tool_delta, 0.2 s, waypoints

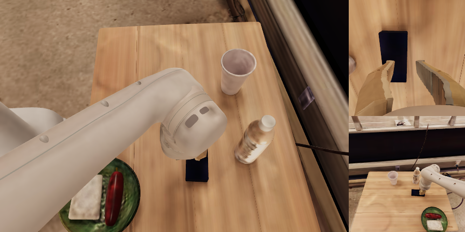R 24 588 200, 1 100 4, -100 1 3, 62. Camera 680, -1 89 46, 100 1 0

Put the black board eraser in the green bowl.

R488484521499504501501
